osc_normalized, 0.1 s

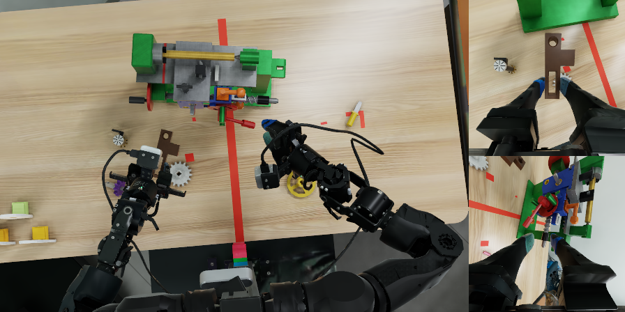R 328 -77 218, 65 55 -52, 58 10 81, 28. L 286 162 85, 55 -23 -80, -34 -94 4, 26. Camera 175 0 1470, 8 -1 -100, -9 -100 0

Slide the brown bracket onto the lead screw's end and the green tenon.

[-0.044, 0.017, 0.007, -0.018, -0.073, 0.073, 0.39, -0.017, -0.056, 0.062, -0.021, -0.039, -0.103, 1.00]
